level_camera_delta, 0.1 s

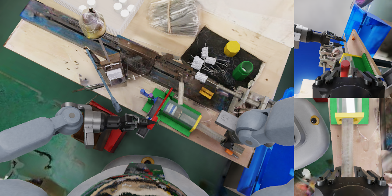R 297 968 100, 1 100 -1, 52 0 86, 30. L 18 908 152, 96 28 2, -27 94 -21, 26. Camera 1044, 0 96 27, 100 0 0

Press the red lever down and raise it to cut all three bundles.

R500500500500500500485 L495534489517505501499
